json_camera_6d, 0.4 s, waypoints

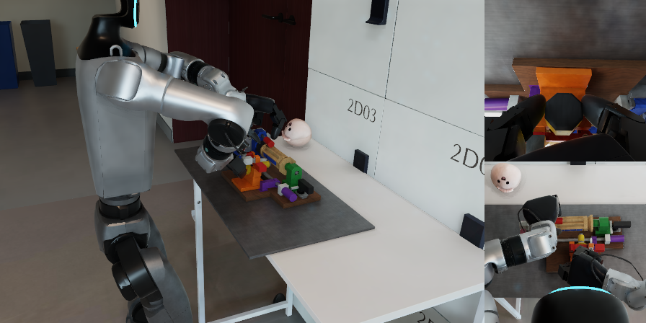R -9 21 1082, 54 63 56, -44 -36 82, 33, tips -16 64 128, -16 105 125, -50 44 59. L 61 -60 1151, 20 96 19, 92 -25 30, 32, tips 10 62 124, 11 102 130, 46 41 54. Camera 514, 1 -92 -40
{"right": {"position": [-0.009, 0.021, 1.082], "rotation": [-0.722, 0.687, -0.081, -0.436, -0.360, 0.825], "gripper": 0.033, "thumb": [-0.016, 0.064, 0.128], "index": [-0.016, 0.105, 0.125], "middle": [-0.050, 0.044, 0.059]}, "left": {"position": [0.061, -0.060, 1.151], "rotation": [-0.331, -0.111, 0.937, 0.922, -0.250, 0.296], "gripper": 0.032, "thumb": [0.010, 0.062, 0.124], "index": [0.011, 0.102, 0.130], "middle": [0.046, 0.041, 0.054]}}

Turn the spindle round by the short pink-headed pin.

{"right": {"position": [-0.009, 0.021, 1.082], "rotation": [-0.721, 0.688, -0.082, -0.436, -0.360, 0.825], "gripper": 0.000, "thumb": [-0.016, 0.064, 0.128], "index": [-0.016, 0.105, 0.125], "middle": [-0.050, 0.044, 0.058]}, "left": {"position": [0.067, -0.058, 1.163], "rotation": [-0.368, -0.127, 0.921, 0.902, -0.288, 0.321], "gripper": 0.038, "thumb": [0.010, 0.063, 0.124], "index": [0.011, 0.102, 0.130], "middle": [0.046, 0.041, 0.054]}}
